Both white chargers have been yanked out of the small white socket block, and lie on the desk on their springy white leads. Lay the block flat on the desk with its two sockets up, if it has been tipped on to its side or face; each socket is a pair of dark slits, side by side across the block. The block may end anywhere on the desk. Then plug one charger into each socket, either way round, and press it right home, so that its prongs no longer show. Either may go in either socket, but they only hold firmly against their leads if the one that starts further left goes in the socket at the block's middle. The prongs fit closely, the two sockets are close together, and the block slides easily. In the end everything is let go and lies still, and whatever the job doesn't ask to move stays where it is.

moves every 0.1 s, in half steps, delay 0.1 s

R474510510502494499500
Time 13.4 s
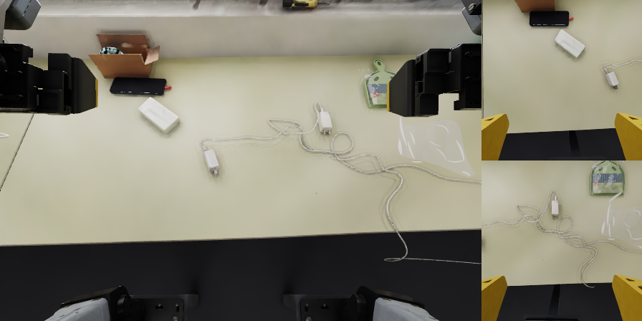C563 R563564305500588547600500499093 L437564307500587549600502496093

R448520521506488500500
R408534535511478501500
R389534548519478500500
R378530558526478502500
R376526564530480503500
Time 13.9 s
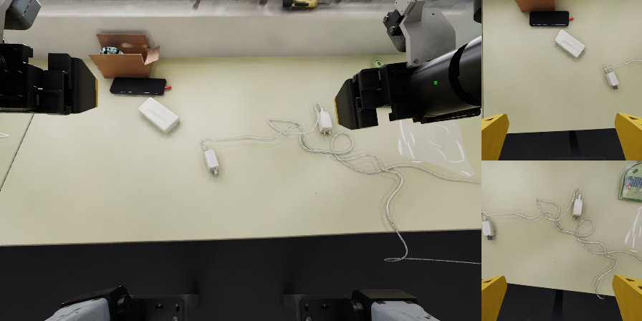C563 R546573309491589545599501517093 L437564307500587549600502496093

R377526570531480505495
R375526577532480507495
R373534582530480509495
R369542583526480511500
R367544582526478511500
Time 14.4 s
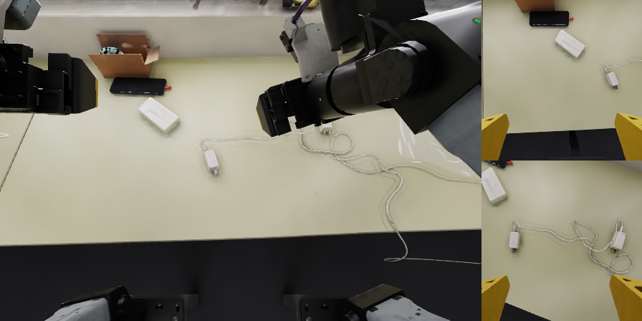C563 R519583318479583551592500538088 L437564307500587549600502496093

R365540583527476512500
R362542581528476514500
R362542579526474515500
R358546576524472516495
R356546575524470516495
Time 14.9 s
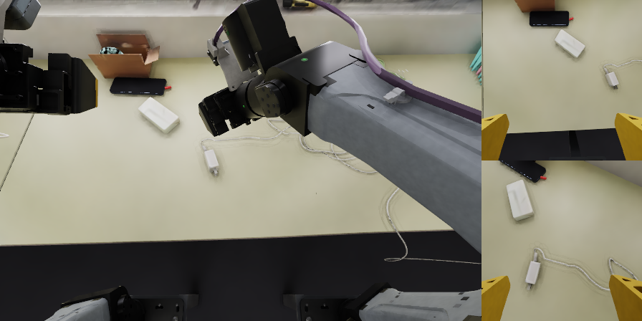C563 R493597330466578553584500554086 L437564307500587549600502496093

R351540574525468519500
R346530576526468523500
R355526573527468525500
R364530568524470524500
R386532557521474521500
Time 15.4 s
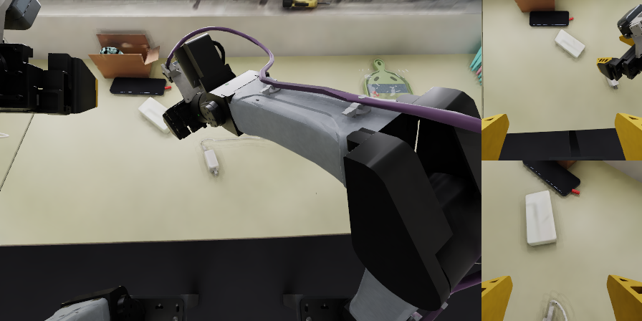C563 R469615341454573550574500567083 L437564307500587549600502496093

R400532548518478517500
R422524537516484516500
R436516531513488515500
R455500523511490513500
R464486518510492512500
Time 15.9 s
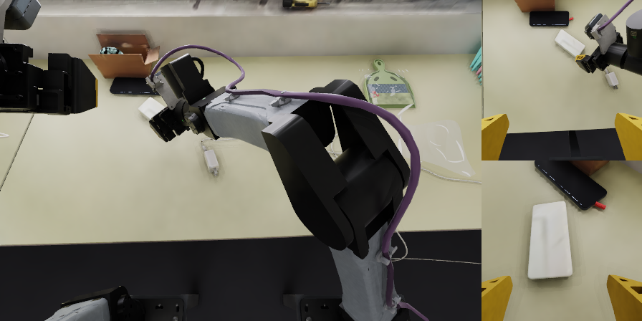C563 R457626347447569549568500573083 L437564307500587549600502496093

R471478513509494510500
R473478513507494510500
R476482510507494508500
R475484508507494508500
R479488507506494506500
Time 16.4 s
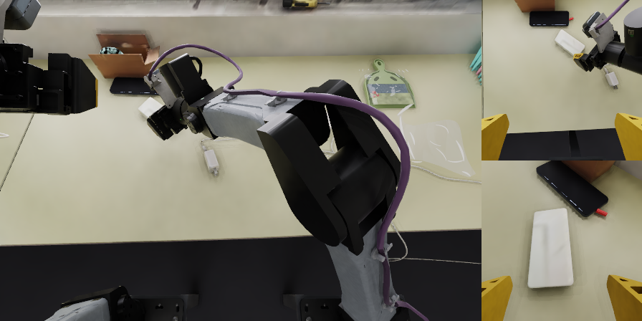C563 R455625348445567550567500574083 L437564307500587549600502496093

R486496502503496503500
R494500500
hold
hold
hold
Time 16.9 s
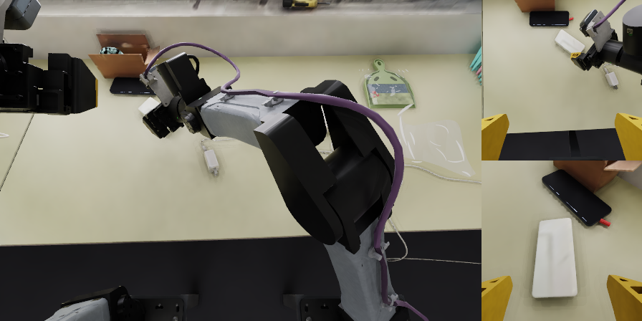C563 R453624349442564550566500575083 L437564307500587549600502496093

R483504507501500502500
R464508513
R464532511
R476556503500500500500
R497566497
R507562502
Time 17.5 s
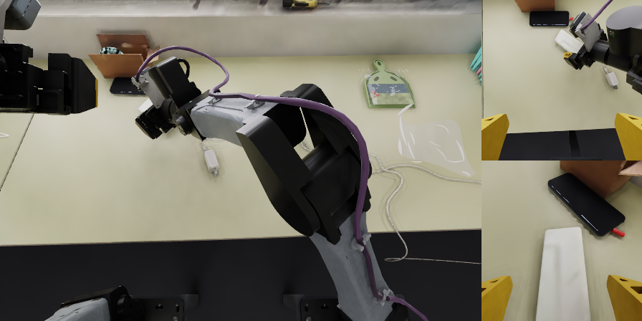C563 R447628350440563550564500577083 L437564307500587549600502496093

R511548501
R512540498
R513532496
R515528495497504497500
R515526495494504495500
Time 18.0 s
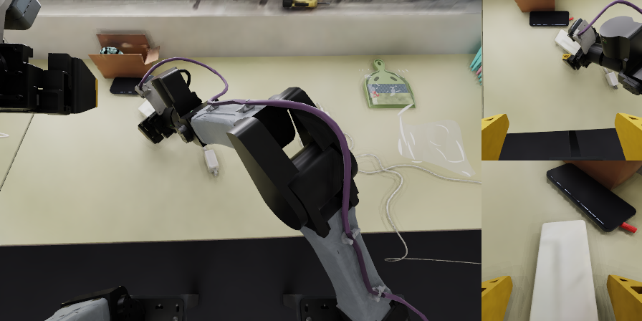C563 R446633351439561551564499577083 L437564307500587549600502496093

R517526493494504495500
R517528493494504495500
R517528493494504495500
R515524495494504495460
R510516499497504497460
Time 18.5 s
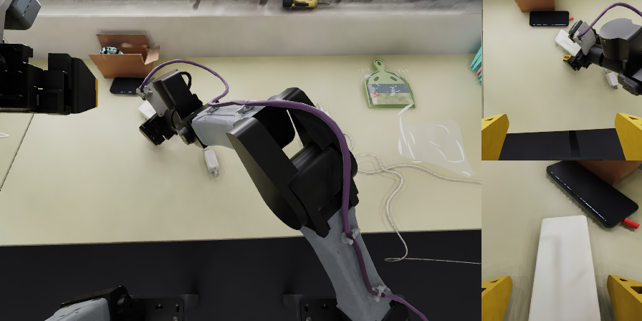C563 R446635350440562550564499577073 L437564307500587549600502496093

R506508500497502499460
R506506498497502499460
R506506498497502499460
R503506497497502499460
R505476496494502500490 L501510508501512497500
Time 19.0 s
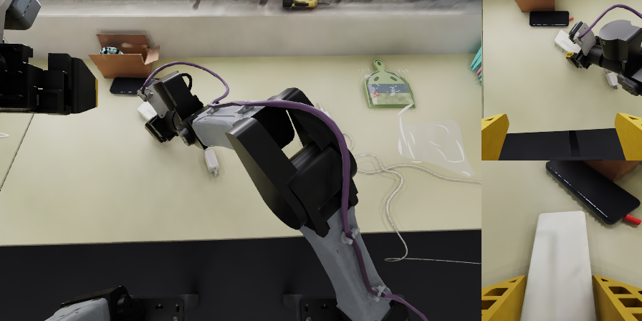C563 R447635350440562550564499577054 L437564307500587549600502496093

R507444496488504502490 L500522515501524497500
R517400486464510511490 L503540529506544494500
R524360478440516521490 L511554541510562491500
R533342471420524532490 L517560553520576490500
R535334472411530538490 L522560562528584489500
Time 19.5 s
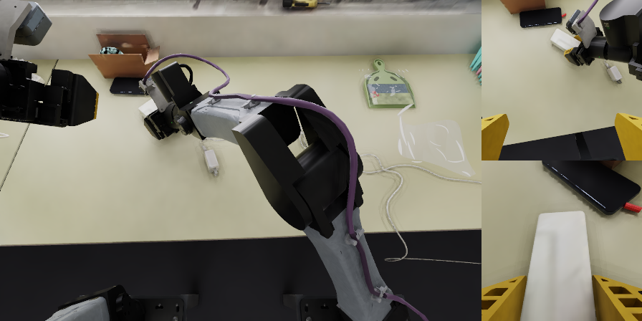C563 R449632349442570541569515571054 L435571309509587548598501481093

R528338470410534547490 L526556563538586488495
R521350462409534550490 L529550564546586487495
R517364455407534552490 L531546564555582489495
R511368455408534554490 L533544563562580489500
R508368460411536556490 L534540563568576491500
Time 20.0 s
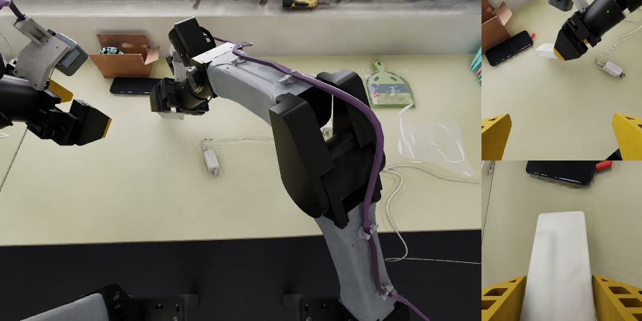C563 R456621346435574516575560528054 L437586319536578551580502440088

R506364467411536556490 L534538563572572490500
R505362469411534556490 L536534560575566491500
R507362468411530556490 L535530556577562490500
R507368468414526552490 L535522550573554492500
R507374468415522550490 L533516544569550493500
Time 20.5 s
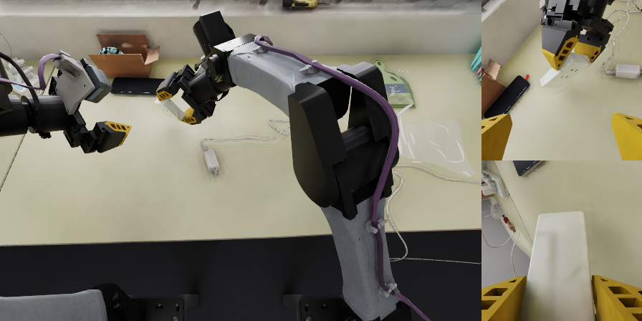C563 R459616343420560497557574465054 L441598329559558556552526419087

R504376472428516546490 L532510536563542493500
R501374477440510542490 L534508529556538491500
R500376481456504539490 L534504521545532490495
R501380483467500536490 L535502516539528490495
R501390485482496529490 L530496507526522490500
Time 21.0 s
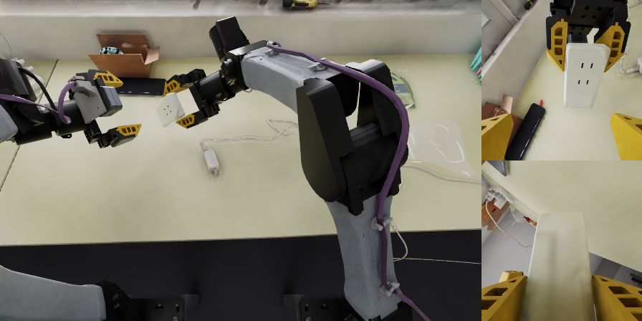C563 R461612340411544486538555426054 L443603336570541559536551422084

R502396487495494525490 L525494498515518489500
R501400489505494522490 L519494494509514489500
R501402491509494520490 L518494492505512488500
R501404491510492520490 L518494492503510489500
R501404491512492519490 L517496493501508489500
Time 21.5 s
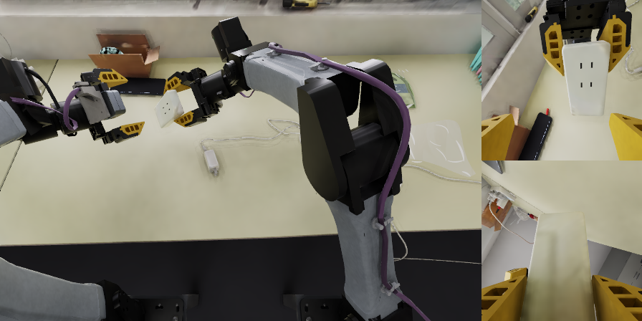C563 R461611339409539484535548420054 L445603337573536558532558425083

R501410491512492519490 L515496493501508489500
R502424493511494515490 L511498494499506492500
R501450496507496510490 L507500496498504494500
R498480501504498505490 L505500496
R497502503
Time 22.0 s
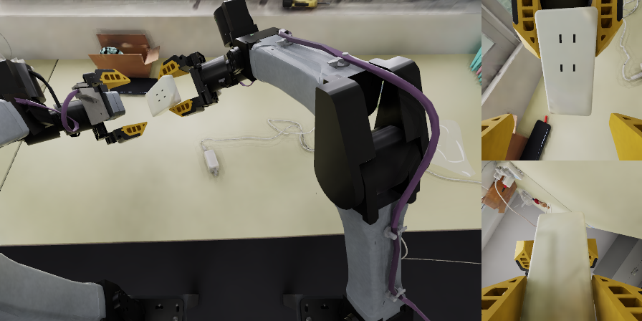C563 R461598338407532483533555423054 L447603337576532556531558425083

R497508505
R497508505
R497508505
R499510504
R499512503
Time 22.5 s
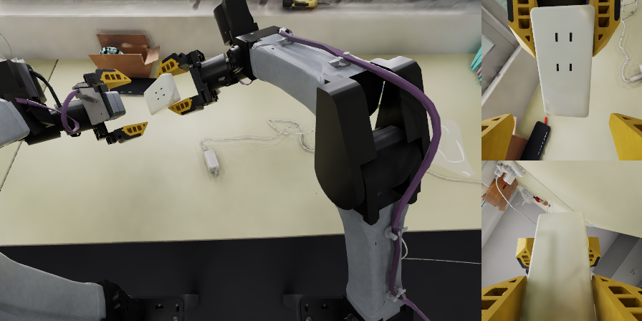C563 R461597338407531483533556424054 L447603337577531556531557424083

R499512503
R499512503
R499512503
R501512502
R501512502
R501512502
R501512502
R501512502
R501512502
R501510502
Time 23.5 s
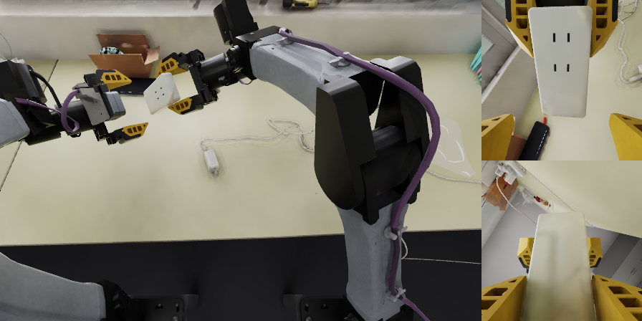C563 R461598338406531483533556424054 L447603336577532555532557424083

R500506500
hold
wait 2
L515504508499500498500
L533510513496500495500
L545516517494500494494
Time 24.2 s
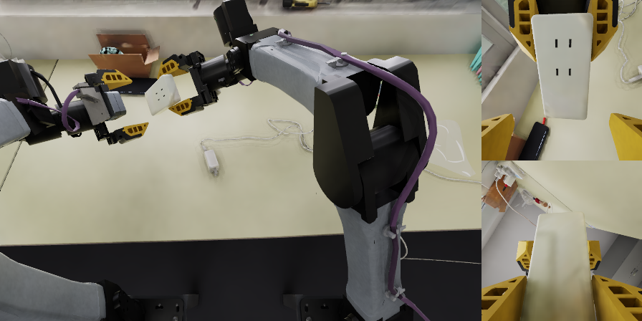C563 R461599338407531483533555423054 L448603337577531555531556424083

L544522520494498494494
L529518520494496495500
L517518520497494497500
L504518513497494499500
L500518506497494499500
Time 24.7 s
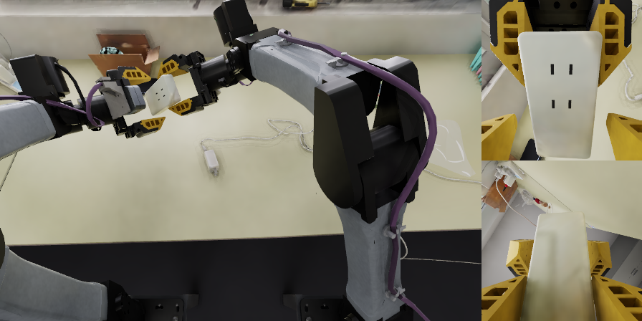C563 R461599338407532483533555423054 L456603340579530553531555422078

L497518503496496499500
L498518501
L498518501496496499460
L498516501496496499460
L500514500497498499460
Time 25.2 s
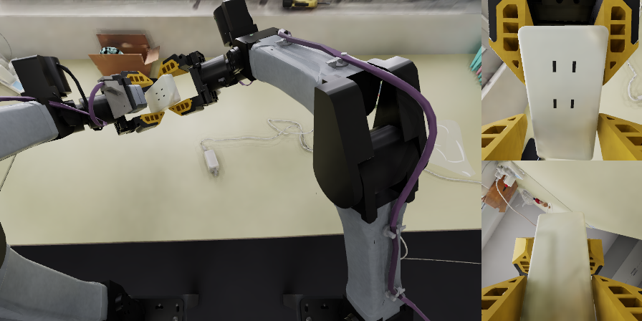C563 R461599339407532483533556424054 L456604341579530554532554422056

L498510501498498501460
L498510501497498499460
R501500496 L497510499496498501460
R501500496 L497510499
R501498496 L497508499
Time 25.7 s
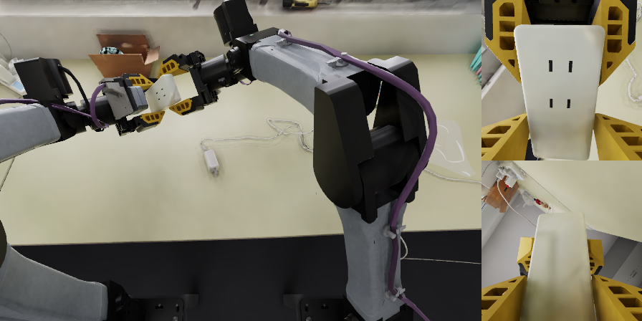C563 R461599339407532484533557424054 L456605341579530554532555423053

R501498496 L497508499
R499498496 L497508499
R499498496 L497508499
R499498496 L497508499
R499498496 L498506501
L498504501
R499496498
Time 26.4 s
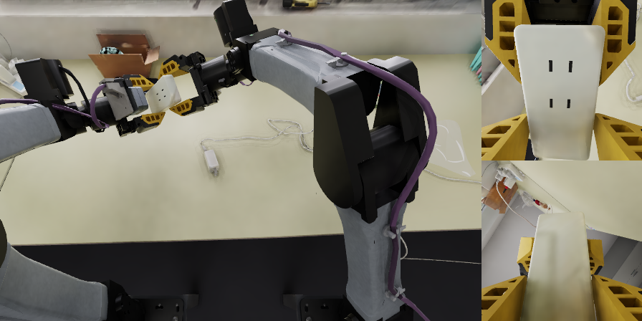C563 R461599339407532484533555423054 L457605340579530553533553422053

R500496500
R500494500
R499494498501498502529
R497494499501498502529
R497496499503498501525
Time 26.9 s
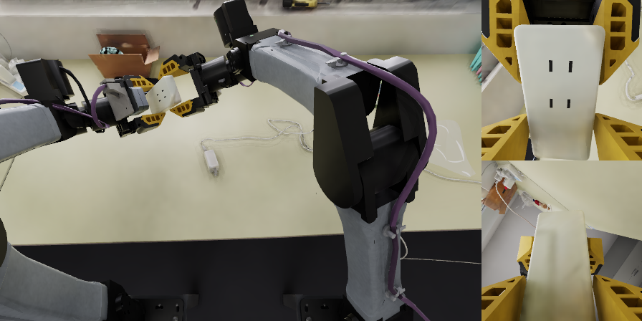C563 R461599338407531483533554423069 L456607341578533554533552421053

R499500504506502498500 L508478498509504495490
R501502508508502498500 L511466496512508492490
R501502508507502496500 L511466496513508494490
R542492514513500496500 L510464499513508494490
R584482520517500495500 L508466498513506494490
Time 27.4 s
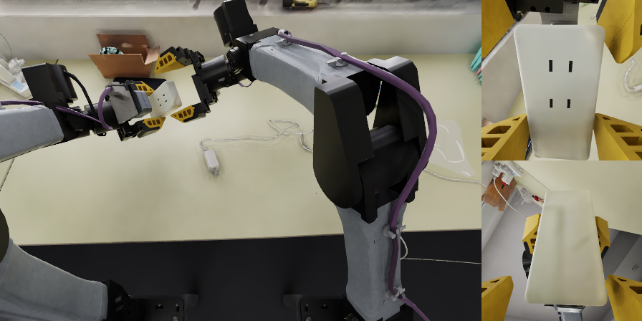C563 R461598338406530481533554423081 L455610341576536555534550420053

R628484527539494496505 L506470498511506494490
R656486528558488498505 L504476499508504498490
R639498515576476501505 L499496498497500509490
R610520497582468501500 L493514498486496521490
R577544486584460501500 L483532499473496540490
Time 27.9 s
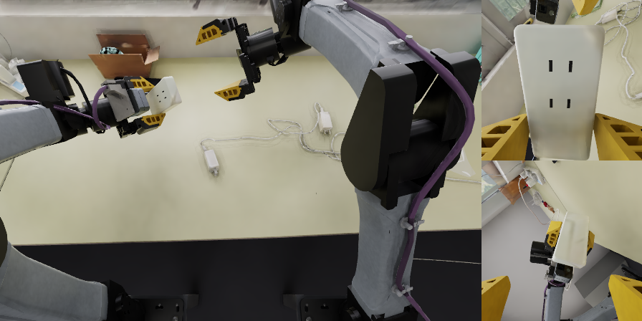C563 R485589347407535492534579449087 L456606340578532554532553421053

R560556483584458499500 L473544502464496558490
R553554489588458499500 L470556497457502568490
R555546495592460498500 L467576483448508573490
R562544503596462499500 L466594471437512574490
R561546508596462497500 L463606463431516574490
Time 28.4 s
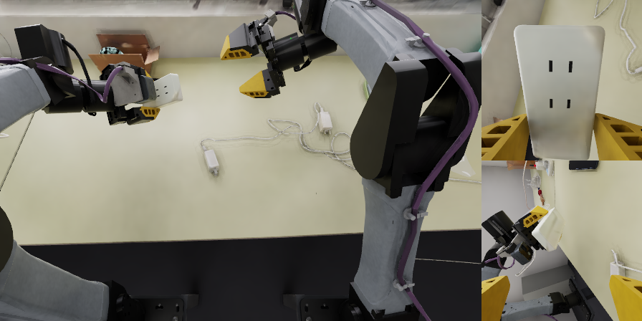C563 R496593347408538492538592508088 L454607344564560548516551415053

R559550507596462497505 L459602456429518575490
R558552505595462495505 L456590453431520574490
R558552503595462495500 L453582450437518572490
R557556501593462496500 L452576448440516569490
R556558497589462495500 L452580448446514561490
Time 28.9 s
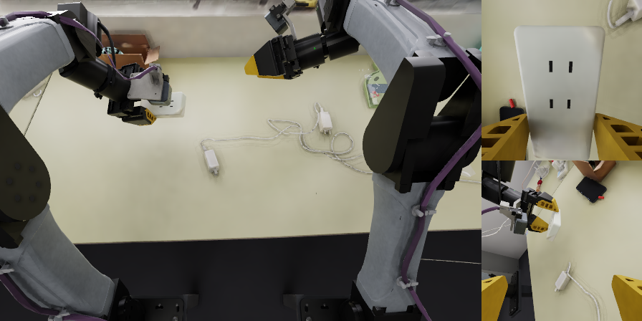C563 R507595350409541499529566569092 L451617344539590522492527404053

R556560497587462496500 L453582452450512556490
R551560494578466494500 L457578457459510544490
R546560492570468495500 L463570461467508534490
R539556490557474495500 L468558466474506525490
R533550492549476495500 L471554469479506519490
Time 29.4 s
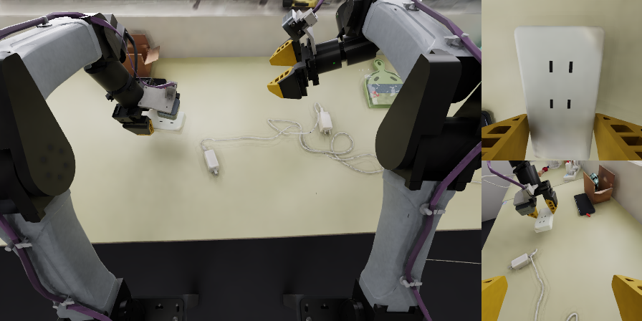C563 R516598352409541505513517598092 L448626341520598507484510402053

R522548489526484496500 L476558470478506517490
R513542489511490496500 L478564469478506517490
R508542487497494497500 L480566469478506515490
R507540487491498497500 L479566467478506515490
R507540487487500498500 L480562469480506515490
